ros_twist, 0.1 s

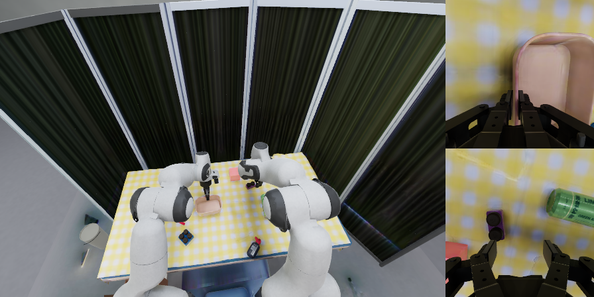R 587 -228 133, 0 0 -100, -97 -24 0, 58. L 552 83 45, -33 -2 -94, -94 -12 33, 8. Camera -71 -7 1138, 70 -2 -72, -7 -100 -3

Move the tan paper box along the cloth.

right_twist: {linear: {x: 0.029, y: 0.001, z: -0.024}, angular: {x: 0.00, y: -0.04, z: 0.04}}
right_gripper: {position: 0.058}
left_twist: {linear: {x: 0.000, y: 0.000, z: 0.000}, angular: {x: 0.01, y: 0.05, z: 0.01}}
left_gripper: {position: 0.008}
